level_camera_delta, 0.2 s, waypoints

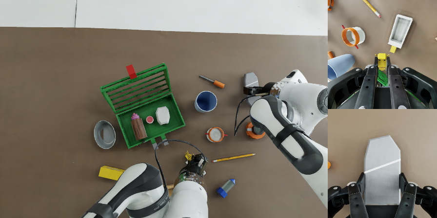R 388 851 219, -16 93 33, 99 14 7, 61. L 117 758 -65, 19 93 33, -58 37 -72, 17. Camera 875, 2 99 15, 100 -2 0

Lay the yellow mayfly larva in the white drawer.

R497507511501501498459 L524509487503507520483
